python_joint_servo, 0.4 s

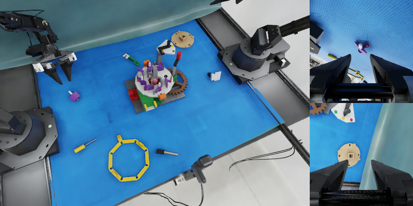R joints -34 -47 36 -1 63 -59, 137 -271 298, 34 48 -81, 81 29 51, 39. L joints 61 17 30 -16 79 -60, 177 303 57, -62 3 -78, 48 -77 -41, 31. Camera -331 135 646, 42 -20 -89, -39 -92 2
right.servo_j([-0.595, -0.821, 0.632, -0.011, 1.095, -1.028])
right.gripper.move(0.039)
left.servo_j([1.060, 0.290, 0.517, -0.282, 1.381, -1.045])
left.gripper.move(0.031)

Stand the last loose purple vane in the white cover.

right.gripper.move(0.040)
left.servo_j([1.051, 0.299, 0.549, -0.293, 1.346, -1.041])
